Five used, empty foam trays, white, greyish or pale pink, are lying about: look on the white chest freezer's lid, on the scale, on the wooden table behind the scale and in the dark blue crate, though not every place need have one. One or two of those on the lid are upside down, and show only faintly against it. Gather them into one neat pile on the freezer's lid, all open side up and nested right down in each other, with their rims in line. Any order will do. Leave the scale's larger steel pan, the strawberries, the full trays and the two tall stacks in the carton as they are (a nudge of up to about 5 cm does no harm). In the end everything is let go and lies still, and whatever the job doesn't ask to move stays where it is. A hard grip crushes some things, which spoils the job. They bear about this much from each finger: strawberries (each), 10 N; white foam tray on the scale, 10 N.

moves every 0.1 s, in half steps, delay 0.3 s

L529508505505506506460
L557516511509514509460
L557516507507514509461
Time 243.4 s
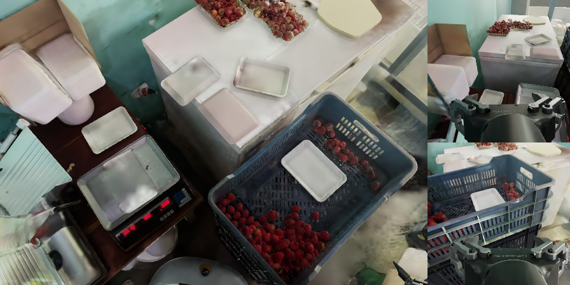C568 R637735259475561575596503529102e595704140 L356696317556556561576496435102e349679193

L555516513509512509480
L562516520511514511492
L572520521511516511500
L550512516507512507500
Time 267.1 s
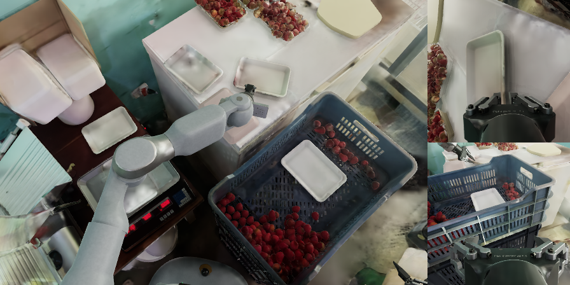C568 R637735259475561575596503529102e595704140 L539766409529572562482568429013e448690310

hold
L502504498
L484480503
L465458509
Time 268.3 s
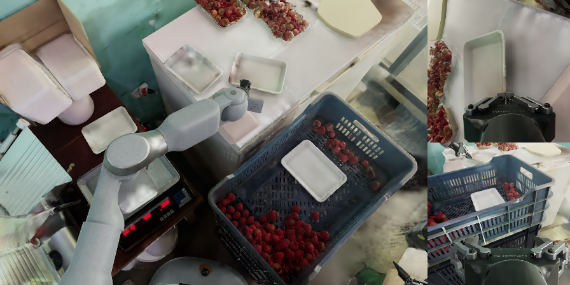C568 R637735259475561575596503529102e595704140 L534762410529573561482567428003e444685311

hold
hold
hold
hold
R478504520502498496460 L480494504
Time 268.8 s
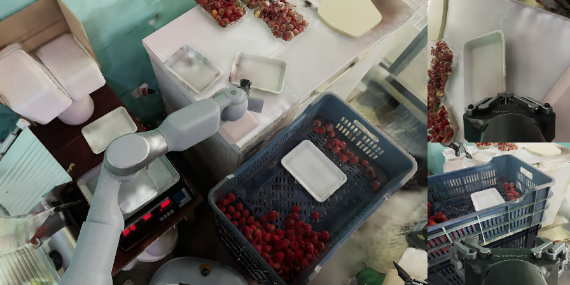C568 R637735259475561575596503529102e595704140 L534761410530573562482568429003e443685311

R457508540505498491460 L463486509
R459506534503498494460 L467488509
R457506534503498494460e495486490 L476490502
R454506544503498490463e497484492 L472492501e476472502
R440514546501494490475 L459488510e470466503
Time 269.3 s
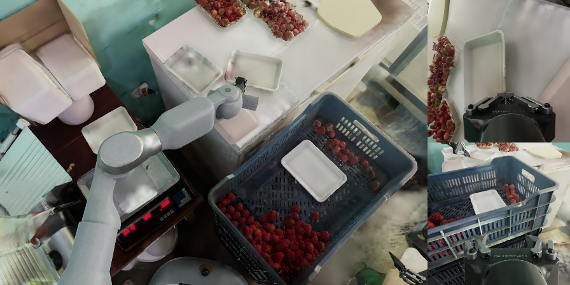C568 R633736263477561576596499529068e594705139 L529759412529573562483568429003e440683311

R442512549503496490489 L455484512502502502500
R444510551505496488500 L456488506500504500500
R442510551503496488500 L454490506
R445514553503496488500e515486509 L454492506500508502500
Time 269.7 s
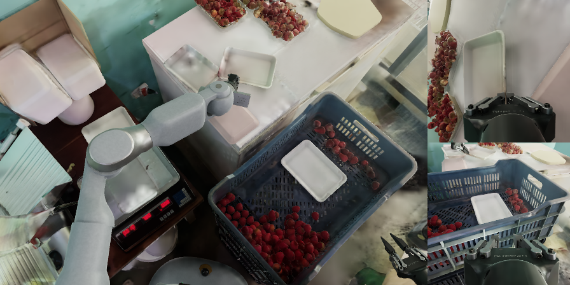C568 R625737272481560578595492530026e594704139 L523757414530573562482568429003e434679312

R445514557503496486500e521480512 L456496504498514500500e459474496
R445520553501496488500 L450498507498514500500e459474496
R449524553499496486500 L447498511500512502500
R453526557499496484500 L451502509498514502500
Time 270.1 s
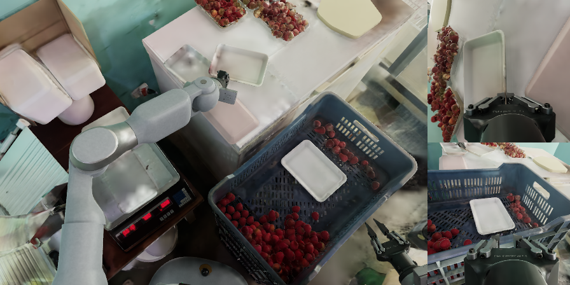C568 R615740283486559579594482530025e596704140 L514755415533573560479568429003e425676312

R453524559499496484500 L453504508498514500500
R457532556499496484500e548464546 L449502513498512500500
R463536556499494484500e553456553 L447504513498510502500
R463544552495494484500 L447502515498510502500
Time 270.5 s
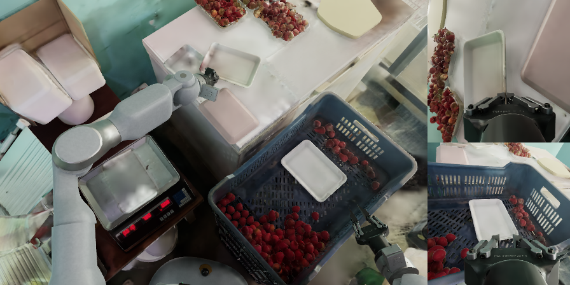C568 R607745294492561579591472531025e602701146 L504755417539573556472567431003e417673311

R467546551494496482500 L447502515498512500500
R464548549494496480500 L445502517498512502500
R466550547494496480500 L445504517498510502500
R458550542494496478500 L447506515498512502500
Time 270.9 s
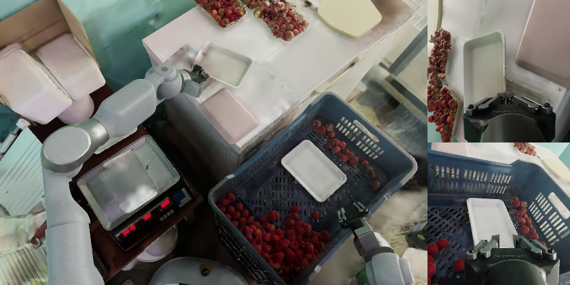C568 R602752306498562578586461533025e612694157 L495755419544574551466566433003e411673309

R453550536492496479500 L443510515498512502500
R444550529490494479500 L441508517498510504500
R440544522490494477500 L443508517498510504500
R433540514490494477500 L448508519498510502500
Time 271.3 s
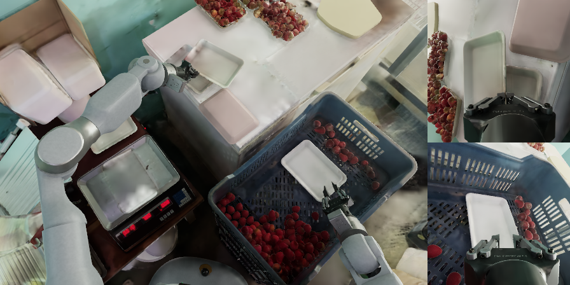C568 R596761316507564577579450534025e621685176 L485755422548575545459565436003e408674309

R433534510490492481500 L449510517496508504500
R450522507495494486500 L463508511498504504500
R463516507497496488500 L473504511500504502500
R466518505495498488500 L474510506498506502500
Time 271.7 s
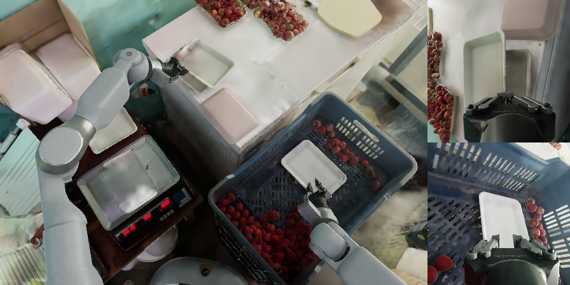C568 R585769320516567573570440539025e625676201 L475756425550577540452563439003e408676309

R467516507495496490500e482466584 L473510509498504502500
R472512507497496492500e479460576 L479506508498502500500
R485506507497498490500 L482506506498502500500
R486508505497498494500 L486506505
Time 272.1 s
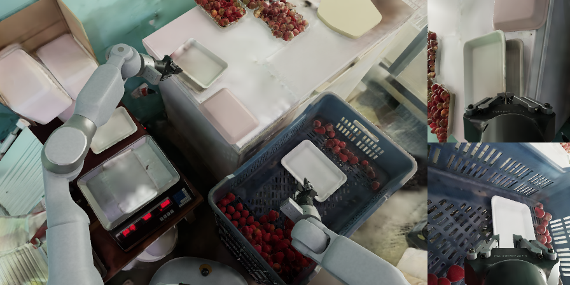C568 R578773321521567571564436542025e624673216 L470757427551578537449562441003e410678309

R486506505498498496500 L490504503500502502500
R490506503498500496500e477466550 L492504501e516502503
R488504505500498496500e471458557 L492506501498504502500
R492502505499496492500 L488504505
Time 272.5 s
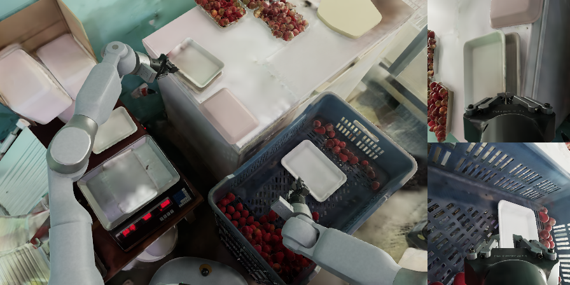C568 R574775322523568570560434545025e620668228 L467757428551578536448562441003e412680310

R494506503 L489504507
R496504502e484482526 L492506501
Re488482519 L500504498
R502498502
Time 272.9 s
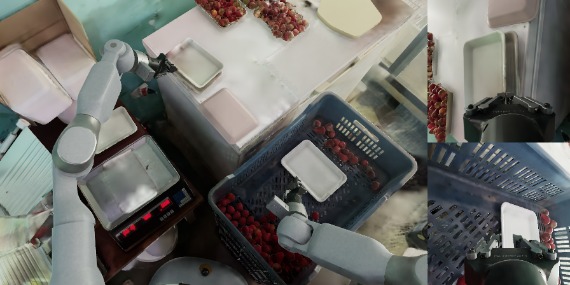C568 R573776323524568570558432546025e616663236 L465757428552578535446561442003e415680311

hold
hold
hold
hold
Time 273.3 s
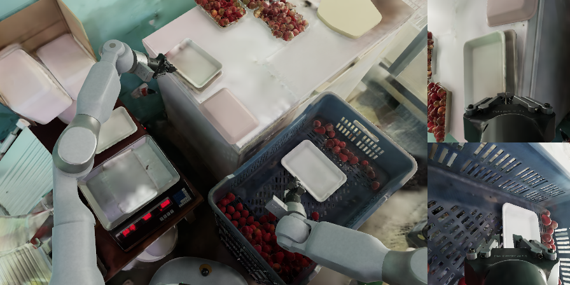C568 R572776323524568569557432546025e614662239 L465758428552578535446561442003e415681311

R505516514500502500500
R509532527
R511536533e469496553
R511532531e467488553
R512522525500500498493 L502512496
R510518517500502498493 L503524492498500500500
R505512508500500500485 L501522492498500500509
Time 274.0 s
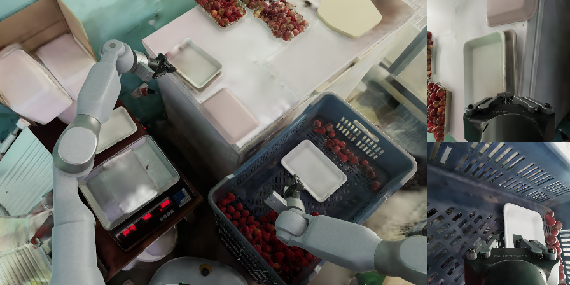C568 R573782328525568569558433545025e612662245 L465758428551579534446561442003e415681311

R498504504500500500488e489492511 L500510496498500500509
R500500500500500500493e491490509 L500500500500500500507
hold
hold
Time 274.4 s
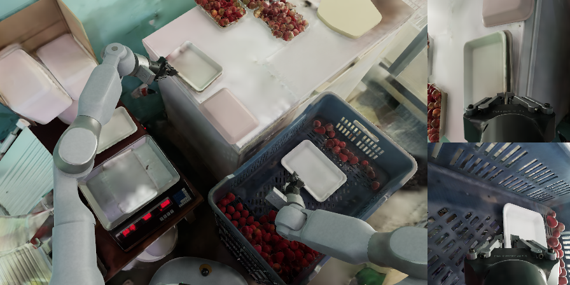C568 R575785331525568569558432545011e609662249 L465761427551579534446560441007e414682310

hold
hold
R498472502 L491486495
R499442506 L485474489
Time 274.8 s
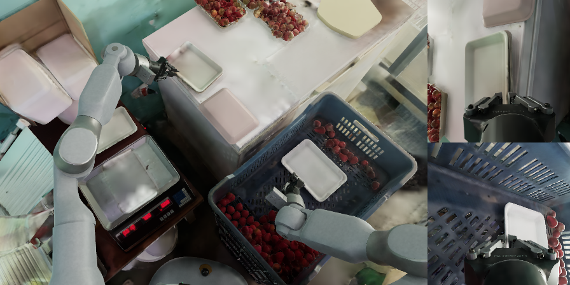C568 R575785331525567569558432545006e608661250 L465761427552579534446560441011e414682310

R497406510504498498500 L474454484
R497388510508496497500e490416459 L474448474
R497428506506496497500e480432482 L467486465497504516518
R500476502 L464530459495506531518
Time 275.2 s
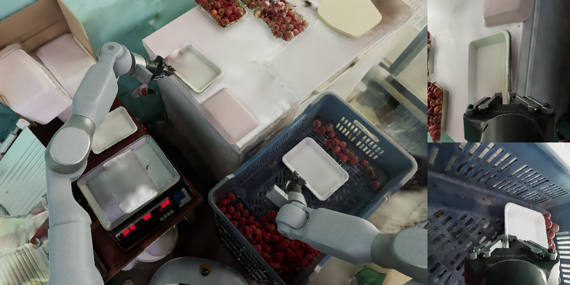C568 R575777332525568569557432545006e608656247 L462758426551579534446560441011e410678309

R502502496 L487532467496504520513
Re481480514 L482534474496502520500
Re475476516 L467544471497502530500
L480536474496504522500
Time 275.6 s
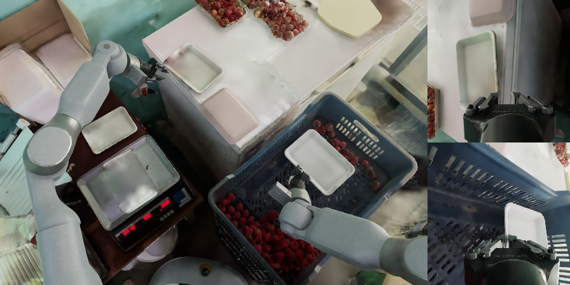C568 R574766333525565572556430545006e606646243 L455757420542585532439552441027e403671307

L485536473496504522500
L469548473495502531500
Re479482514 L482538474496504522500
Re477480516 L480538476496504522500
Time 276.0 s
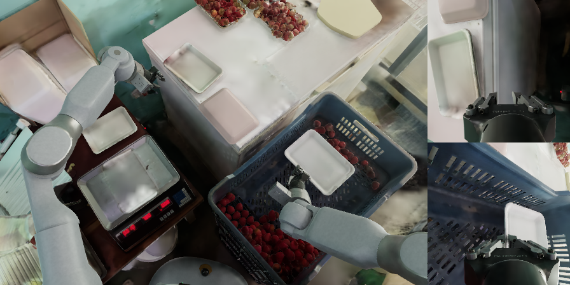C568 R574766333525565571555430545006e604643245 L449764416527592530430540440029e403669307

L465548473497502530500
L482538476496502522500
L481542472494504523500
L465548473495502531500
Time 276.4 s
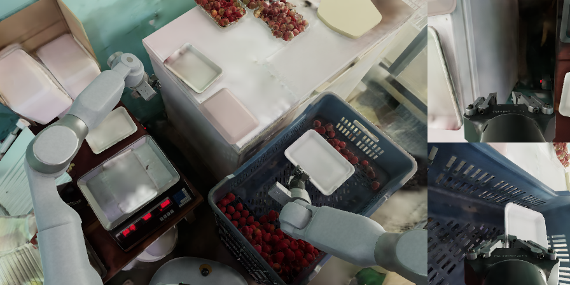C568 R574766333525565572555430545006e602642246 L443772411509596528423525441029e406668308

L480542474496502522500
Re487490509 L476540474496502522500
Re487490509 L459544472495502531500
L476540474494504525500
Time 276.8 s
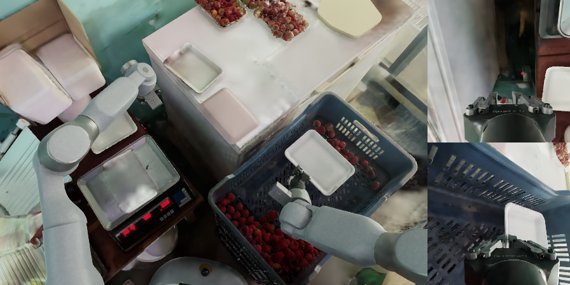C568 R574766333525565571555430545006e601641247 L438780406492597525419509441029e411669309

L474538476496504524500
L458540476497502530500
L472538476496502522500
L472536480496502520500
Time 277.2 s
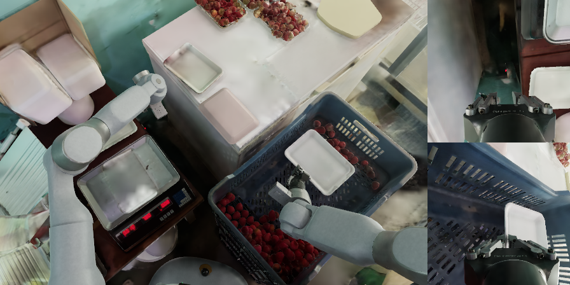C568 R574766333525565572555430545006e600640247 L432787402476594523418493443029e417672310

L466532485498500524500
L472538478496502524500
L483522488497502514500
L484514497499500510500
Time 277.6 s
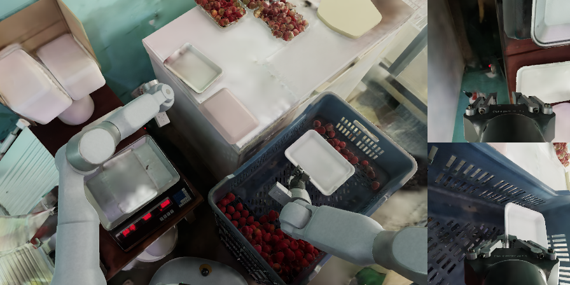C568 R574766333525565571555430545006e600640247 L426793398460589521420477444029e422676311

L482514498499500512500
L485520493497500512500
L488516495499500510500
L488512497499500508500
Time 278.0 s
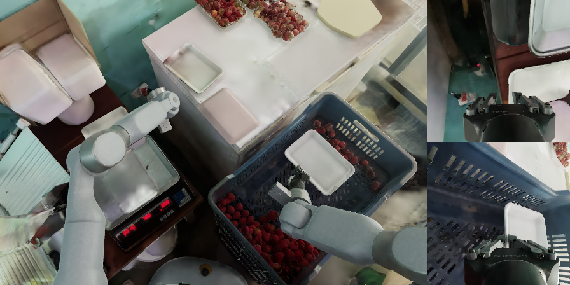C568 R574766333525565571555430545006e600640248 L422798395451585520423468445029e427681312

L490510497499500508500
L492508497499500506500
L494508497499502506500
L492508497499502506500
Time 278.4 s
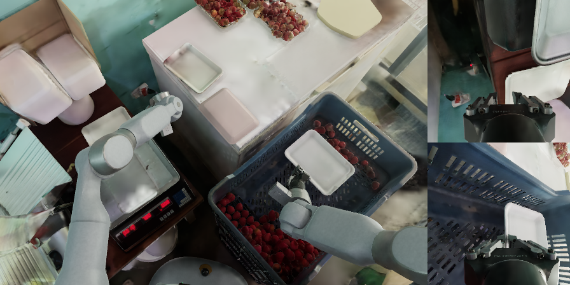C568 R574766333525565571555430545006e600640248 L420801394445581519425462446029e430686312

L496510496
L496504498
hold
hold
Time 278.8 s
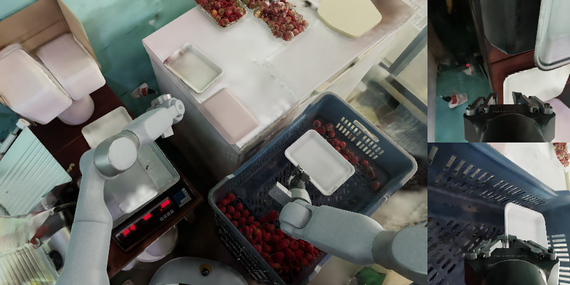C568 R574766333525565571555430545006e600640247 L419803394442579519426459447029e432688312

hold
R497466506
R495432511
R488400525
R485390530
R476412546504494498500
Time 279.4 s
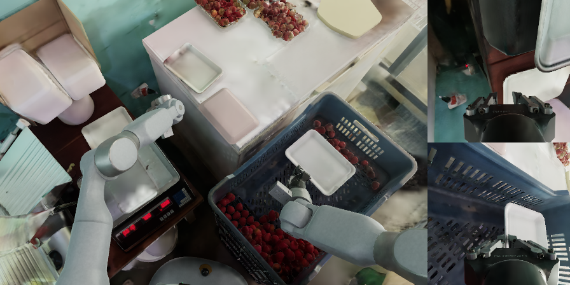C568 R574762333525566571556430545006e599637245 L418803394442579519426459447029e432689312

R469440559503490492500e439450518
R469460559499490490500e425454535
R482472540499492492500
R480482542499492492500
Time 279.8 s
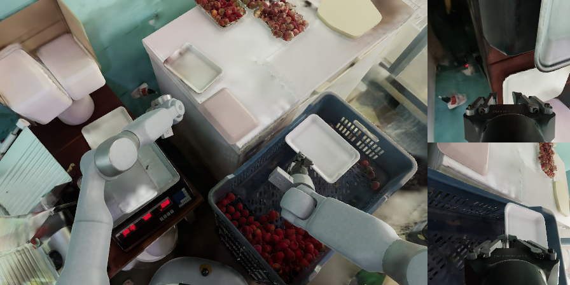C568 R571745339524565572554430546006e595627239 L418803394442579519426459447029e432689312

R469490553499490490500e445486539
R460486568499488490500e436488546
R476492544499492494500
R478496546499492494500
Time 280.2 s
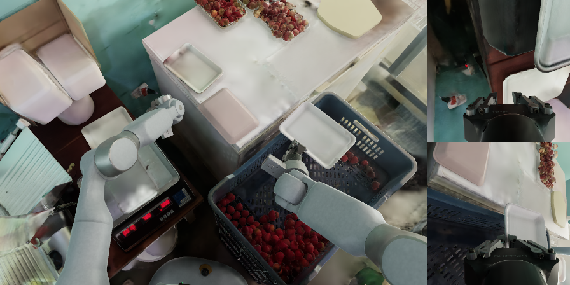C568 R566741348524565572547427550006e585621244 L418803394442579519426459447029e432689312

R469504553497490494500
R462500568497488494500
R476498544498492496500
R478502546500494498500
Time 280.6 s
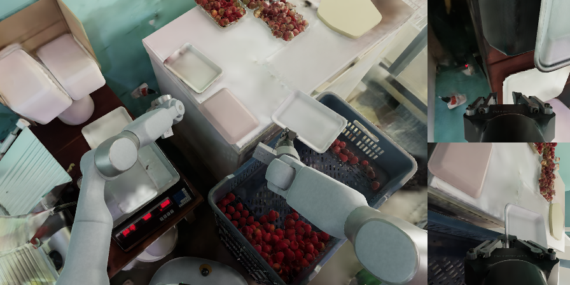C568 R560740358522564573539426554006e576620251 L418803394442579519426459447029e432689312

R471510555498492498500
R462512568498490498500
R476504546500494498500e500528526
R478512544500494502500e511536527
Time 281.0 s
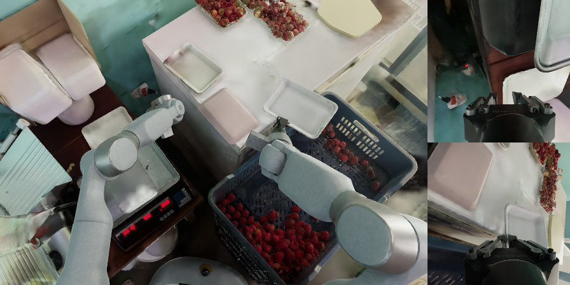C568 R555740368519565573534426557006e571623257 L418803394442579519426459447029e432689312

R475522553498494504500
R470526565498492504500
R476514544498494502500e504536526
R484520542498496504500e514544525
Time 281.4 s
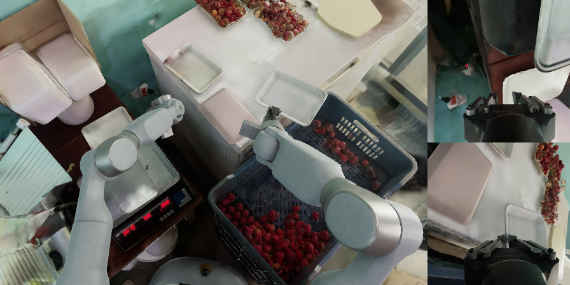C568 R549743378515566574531426560006e569628264 L418803394442579519426459447029e432689312

R479530552499496508500
R477540560499494510500
R484524540501496506500e508546523
R490528539501498506500e516554521
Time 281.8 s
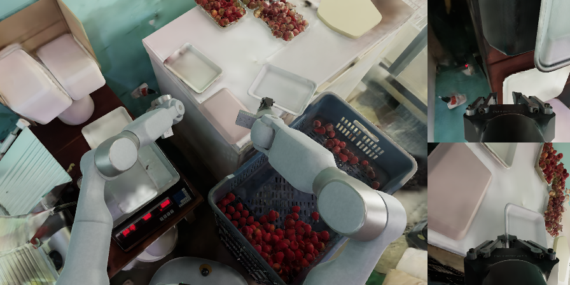C568 R544747388510567573530428562006e569636270 L418803394442579519426459447029e432689312

R482540546499496512500
R484548550499496512500
R491532537501498506500
R493528529501498506500e515554513
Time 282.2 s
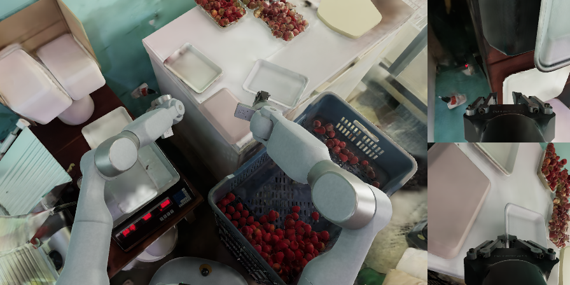C568 R540753397504568573531430564006e569646275 L418803394442579519426459447029e432689312

R492528523501498508500e523558510
R498534518499500508500
R497526516499498506500
R495518516
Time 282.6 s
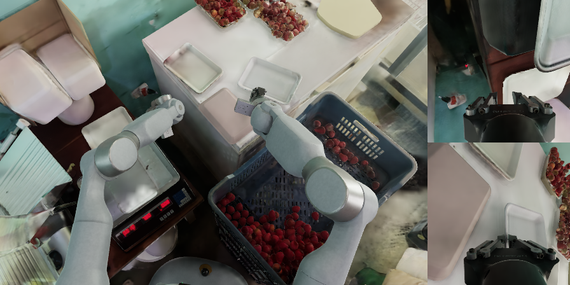C568 R538759404498568573533431565006e569656279 L418803394442579519426459447029e432689312

R497514512500500504500e512534503
R495512509e518534500
R501514506
R501512506500500504500
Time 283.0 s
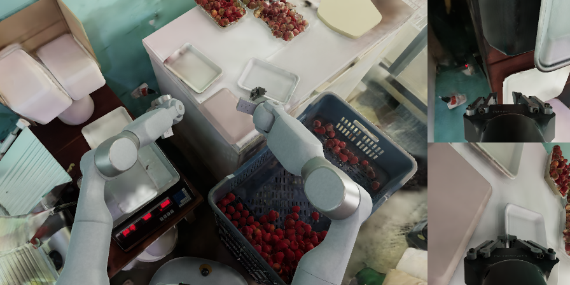C568 R537764407495568573534432565006e570663281 L418803394442579519426459447029e432689312

R501512506
R501512506
R500508504e510522499
R496504502e512518497
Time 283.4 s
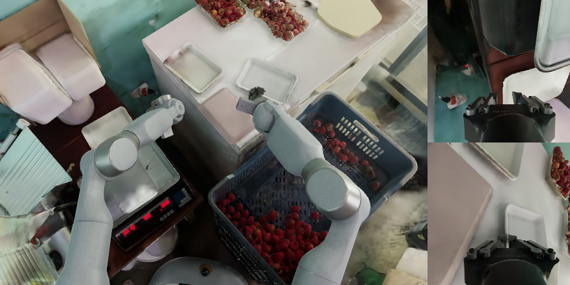C568 R536766409493568573536433565006e572668281 L418803394442579519426459447029e432689312

hold
R504502500
R504502498
R504502498
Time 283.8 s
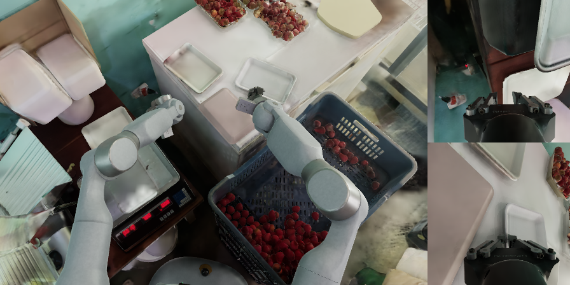C568 R536767410493568573536433565006e573671281 L418803394442579519426459447029e432689312

hold
hold
hold
L485518507502500502500
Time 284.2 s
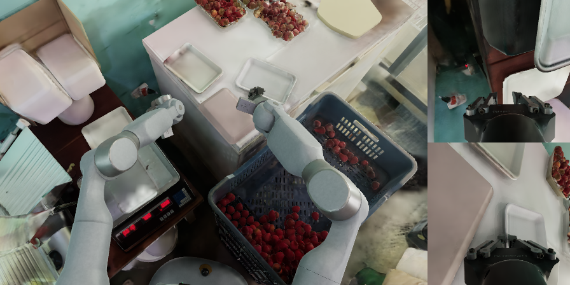C568 R536767409493568573536433565006e573671281 L418803394442579519426459447029e432689312

L467536513502500504500
L463544509
L471536511
Re510512497 L481524512
Re512514497 L485520507
R498502500498500502510 L492510505500500500476
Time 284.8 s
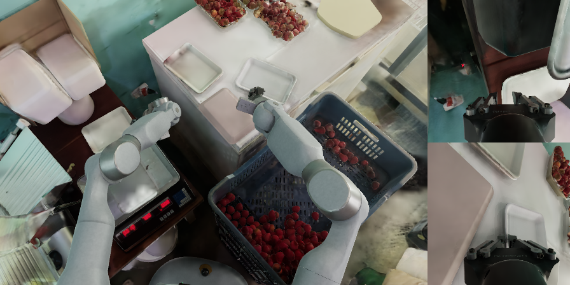C568 R536767409493568573536433565006e573671281 L413810395441578519427458447029e433695311

R500500500500500500510 L498504502500500500476
R500498502500500500508 L500502502500500500484
hold
L502504498
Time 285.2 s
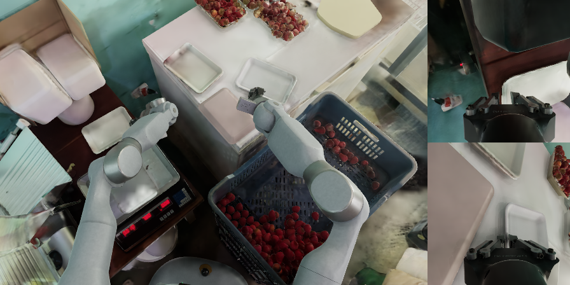C568 R536767409493568573536434565011e574672281 L410812397440578520427458446014e434700310

hold
hold
R503490490 L516478497500504500500
R504478480 L532454495500506500505
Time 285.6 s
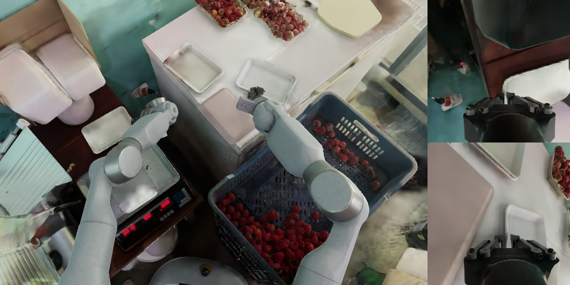C568 R536767409493568573536434566016e575672281 L410812397440578520427458446006e434700310

R501466472 L546438494500514500500
R499462468 L549442491498522500500
R499462466 L551448485496526502500
R498476480 L531470489498516500500
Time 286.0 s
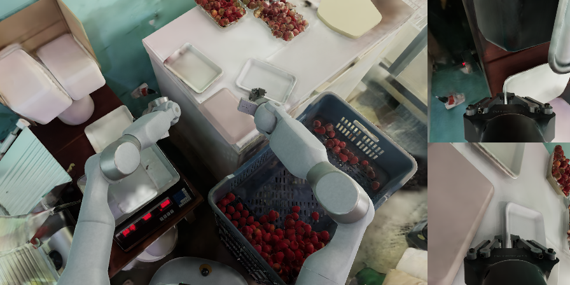C568 R537765407493568573536434566016e577670279 L415807397441578522425458449005e433693311

R509464463500498500514 L543458488500522500500
R520450438500498500514 L561434484500532502500
R528444435500500502511 L575426485500534502500
R521458440496500504500 L561444482498528502500
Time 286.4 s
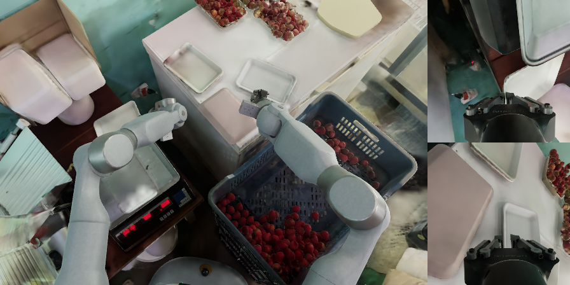C568 R538759401493568573536434566018e583664275 L423798395444578530419456461003e431679312

R519468442496500504500 L551452483498526502500e481456492
R513476463 L535466493500516500500e478478496
R516480458498500502500e517466468 L515488493
R521478446496500502500e522458458
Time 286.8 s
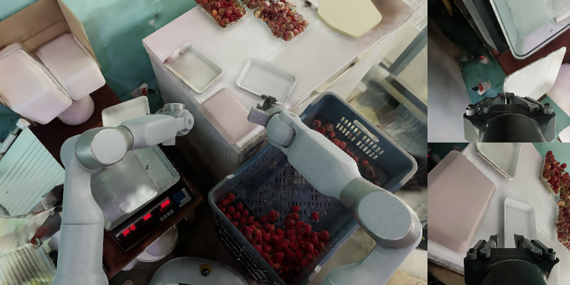C568 R543750389492569572538435566030e592656266 L436785393450577541413455479003e430665311

R531470443 L496496502
R527480439498500502500 L498496504
R528488433 L498496502
R530492435496498502500 L498496502e486510501
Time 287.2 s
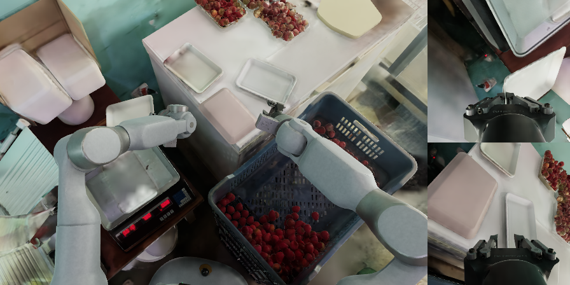C568 R547745380491570571539437567030e597650257 L440783392453577543412455483003e427663310

R532492437e525474443 Le484512501
R535490439e523474440
R535490439
R533480443502500498500
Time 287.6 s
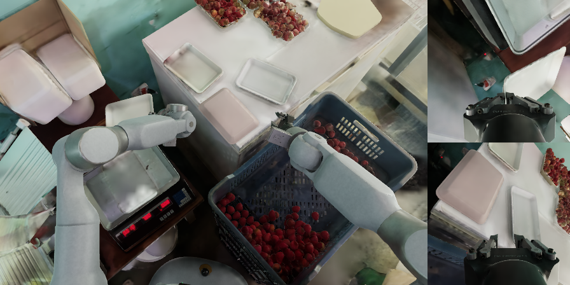C568 R553743367489571570539439568030e605647246 L439782392453577543412455483003e426663310

R533470443
R531466447
R532462451502500498500e514482430
R530458453504500498500e510480429 Le488512501
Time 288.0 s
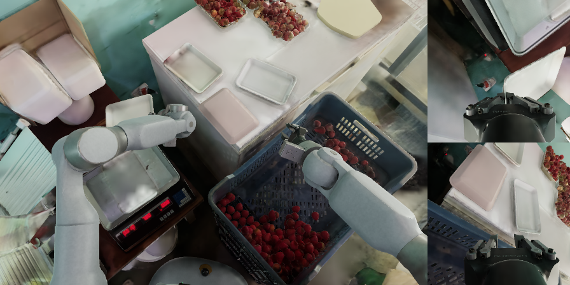C568 R560739356490571570539438568030e610643234 L439782392453577543412455483003e425664310

R526458455 Le488512501
R517476470502500498500
R512480477
R512482475502500498500
